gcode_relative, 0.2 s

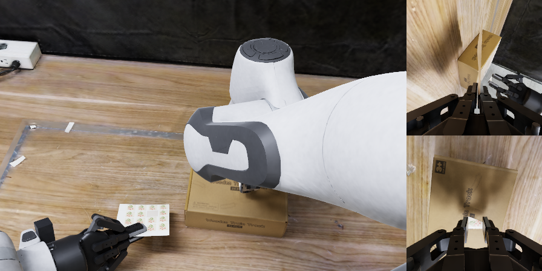R 581 -48 118, 1 -1 -100, -99 -15 -1, 21. L 459 149 96, 60 -76 -26, 47 7 88, 2. Camera 126 -1 804, 63 5 -77, 10 -100 1

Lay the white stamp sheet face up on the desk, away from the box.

T1 G91 G1 X1.4 Y-2.4 Z-1.2 A0.0 B0.0 C0.0 S0.0
T2 G91 G1 X-1.7 Y29.0 Z-1.3 A-0.3 B1.5 C-0.3 S0.0
